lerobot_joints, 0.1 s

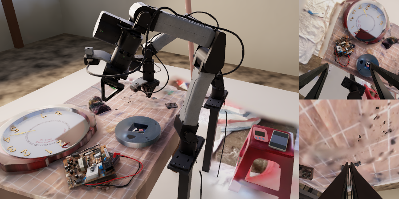R joints 28 113 78 -56 0 -40, 316 -65 25, 0 0 -100, 92 -39 0, 7. L joints 41 77 97 -84 6 11, 222 394 296, 41 20 -89, 47 -88 2, 98. Camera -200 939 644, 39 -77 -50, -89 -45 -1
{"right_j1.pos": 27.6, "right_j2.pos": 113.0, "right_j3.pos": 78.3, "right_j4.pos": -55.9, "right_j5.pos": 0.1, "right_j6.pos": -39.6, "right_grip.pos": 7, "left_j1.pos": 40.6, "left_j2.pos": 76.7, "left_j3.pos": 97.2, "left_j4.pos": -83.9, "left_j5.pos": 6.3, "left_j6.pos": 10.6, "left_grip.pos": 100}

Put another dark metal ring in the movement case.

{"right_j1.pos": 29.0, "right_j2.pos": 107.4, "right_j3.pos": 78.5, "right_j4.pos": -61.9, "right_j5.pos": 0.0, "right_j6.pos": -30.7, "right_grip.pos": 4, "left_j1.pos": 40.6, "left_j2.pos": 76.7, "left_j3.pos": 97.2, "left_j4.pos": -83.9, "left_j5.pos": 6.3, "left_j6.pos": 10.6, "left_grip.pos": 100}
